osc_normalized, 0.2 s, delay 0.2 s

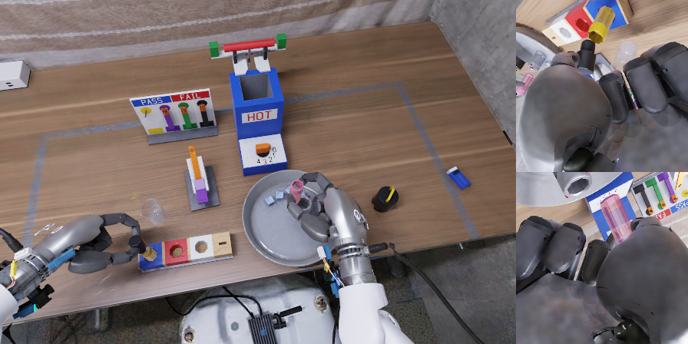R 424 -119 142, 69 62 -36, -67 75 1, 22, tips -11 -153 233, -7 -178 232, 4 -143 136, 26 -145 127, 36 -153 115. L 386 209 123, -17 -61 -78, 97 4 -24, 22, tips -46 155 222, -46 185 224, -16 144 127, 5 147 123, 21 152 116. Camera 171 6 763, 45 -9 -89, -20 -98 0

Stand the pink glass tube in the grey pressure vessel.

[-0.001, -0.004, -0.011, 0.001, 0.003, -0.005, 0.82, 0.000, 0.000, 0.000, 0.000, 0.000, 0.000, 0.000, 0.000, 0.000, 0.000, 0.000, 0.000, 0.000, 0.000, 0.000, 0.000, 0.004, -0.001, -0.005, -0.001, 0.006, 0.83, 0.000, 0.000, 0.000, 0.000, 0.000, 0.000, 0.000, 0.000, 0.000, 0.000, 0.000, 0.000, 0.000, 0.000, 0.000]
